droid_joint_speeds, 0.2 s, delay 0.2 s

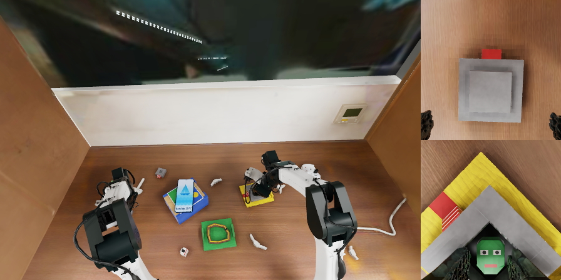R joints 11 121 85 -40 -14 -46, 430 -121 37, 18 29 -94, 85 -52 0, 28. L joints 25 110 73 -42 -18 -59, 324 464 53, 2 35 -94, 100 -7 0, 87. Camera -49 68 882, 69 2 -72, 0 -100 -3

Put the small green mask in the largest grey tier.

[0.06, -0.20, 0.09, -0.12, -0.02, 0.02, 0.69, 0.00, 0.00, 0.00, 0.00, 0.00, 0.00, 0.00]
